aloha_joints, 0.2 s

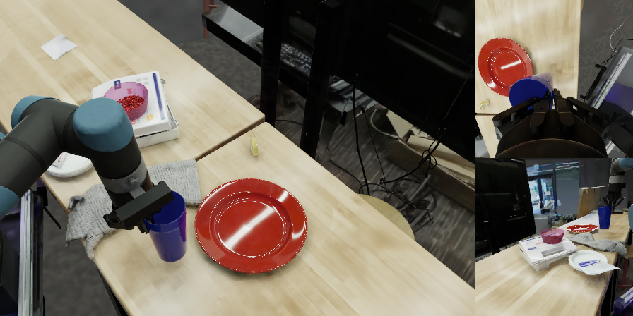R joints -219 -99 127 -120 -86 31, 397 -128 174, 8 3 -100, -94 -33 -9, 5. Camera 418 -665 924, 19 64 -74, 96 -29 0
[-3.827, -1.736, 2.220, -2.100, -1.495, 0.547, 0.06]

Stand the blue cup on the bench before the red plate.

[-3.910, -1.775, 2.277, -2.115, -1.485, 0.465, 0.00]
